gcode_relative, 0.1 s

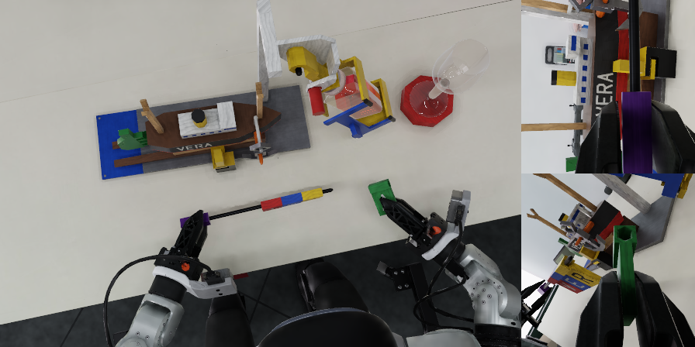R 205 -178 89, 80 61 -3, 33 -48 -81, 7. L 232 116 102, 81 -51 -28, -36 -5 -93, 15. Camera 142 39 844, 19 -4 -98, -19 -98 0

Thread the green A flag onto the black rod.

T1 G91 G1 X0.7 Y6.7 Z2.4 A4.0 B0.5 C-0.4 S0.0
T2 G91 G1 X-0.3 Y-0.1 Z-0.2 A0.0 B0.0 C0.0 S0.0
